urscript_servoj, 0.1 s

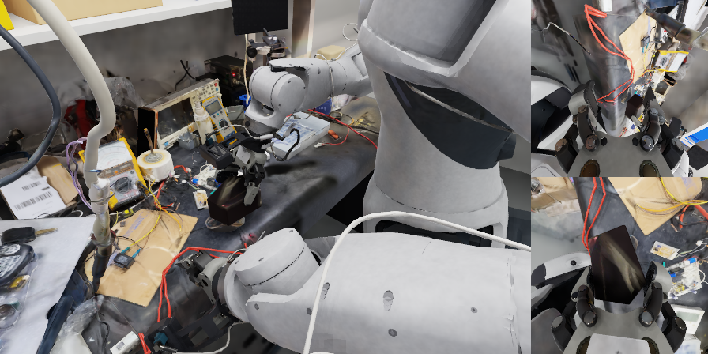R joints -41 -86 15 -90 -51 5 70, 312 174 94, 16 46 -87, 95 -32 0, 91. L joints 157 -54 -118 -126 -40 11 -5, 219 400 100, 72 -10 -69, 69 -8 72, 79. Camera -42 604 562, 42 -67 -61, -85 -53 0
servoj([-0.7087, -1.4986, 0.2600, -1.5785, -0.8906, 0.0959, 1.2196]) # right
rq_move(64) # right
servoj([2.7355, -0.9341, -2.0511, -2.1941, -0.7058, 0.1878, -0.0940]) # left
rq_move(87) # left

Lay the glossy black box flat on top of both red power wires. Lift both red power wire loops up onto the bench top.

rq_move(149) # right
servoj([2.7410, -0.9870, -2.0647, -2.1801, -0.6604, 0.1782, -0.1432]) # left
rq_move(86) # left
